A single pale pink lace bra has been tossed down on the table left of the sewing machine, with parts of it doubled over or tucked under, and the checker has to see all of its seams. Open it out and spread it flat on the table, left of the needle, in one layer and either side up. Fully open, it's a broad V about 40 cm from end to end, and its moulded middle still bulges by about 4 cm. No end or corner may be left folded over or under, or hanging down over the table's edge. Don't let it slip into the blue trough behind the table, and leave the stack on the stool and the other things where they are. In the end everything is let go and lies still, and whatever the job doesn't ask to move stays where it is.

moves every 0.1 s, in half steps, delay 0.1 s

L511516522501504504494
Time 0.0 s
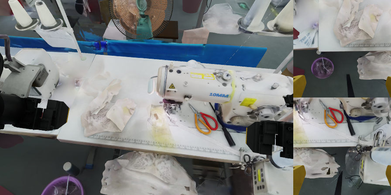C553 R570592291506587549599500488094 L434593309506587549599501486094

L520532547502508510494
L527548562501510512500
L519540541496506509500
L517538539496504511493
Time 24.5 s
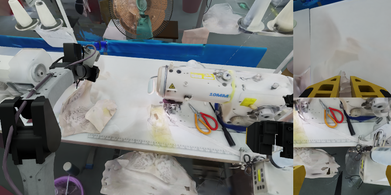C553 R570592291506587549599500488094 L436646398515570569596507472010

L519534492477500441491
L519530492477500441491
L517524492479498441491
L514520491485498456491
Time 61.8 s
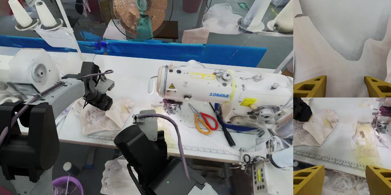C553 R495624308489564576599502513043 L448663363509594533590507456042

R441548521511500494500 L500510492
R464544512505502493500 L500510492
R465538516505502493500 L500510492
R454532522509502496500 L500510492
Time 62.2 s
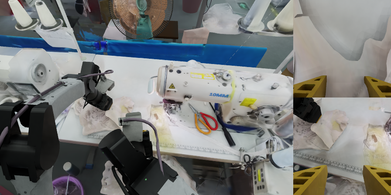C553 R486631311487561579599501515040 L448663363509594533590507456042

R436538528509502496500 L500510492
R452522523507502496500 L500510492
R451512527510502500500 L500510492
R444510532515502503500 L500510492
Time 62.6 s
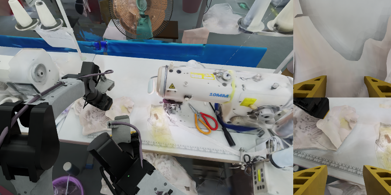C553 R477638314487559579599499517040 L448663363509594533590507456042

R430522537515502501500 L500510492
R452524525507502496500 L500510492
R452522526507502496500 L500510492
R444514534512502499500 L500510492
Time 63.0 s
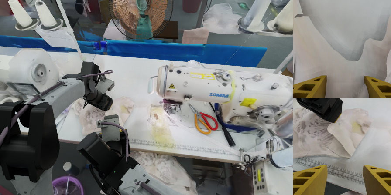C553 R468643318486556581598500518040 L448663363509594533590507456042

R431522539514500499500 L500510492
R451524527509500496500 L500510492
R452526526509500496500 L500510492
R444522534512500497500 L500510492
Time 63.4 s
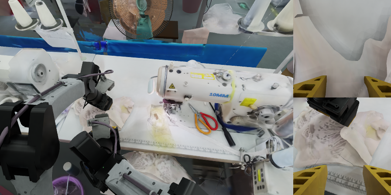C553 R458648323484553583598500519040 L448663363509594533590507456042

R431528539512500499500 L500510492
R452526525507500496500 L500510492
R454530524507500496500 L500510492
R451524529510500498500 L500510492
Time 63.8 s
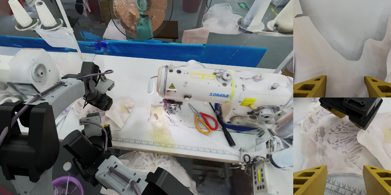C553 R449653328482550585598500521040 L448663363509594533590507456042

R447526530510500498500 L500510492
R467536519507502496500 L500510492
R483536514505502497500 L500510492
R492524510505504497500 L500510492
